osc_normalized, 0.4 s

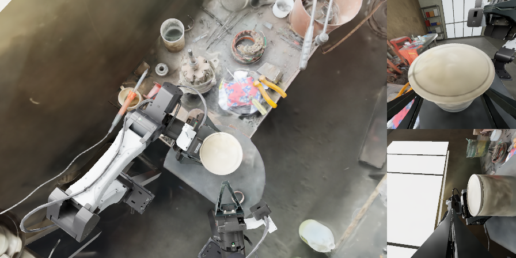R 227 -10 348, 74 67 9, 10 2 -99, 0. L 287 75 257, 16 -95 -26, -99 -13 -11, 98. Camera 240 96 982, 8 6 -99, 59 -81 0

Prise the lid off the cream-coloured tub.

[0.000, 0.000, 0.000, 0.000, 0.000, 0.000, 1.00, -0.001, -0.003, 0.001, -0.001, -0.007, 0.007, -1.00]
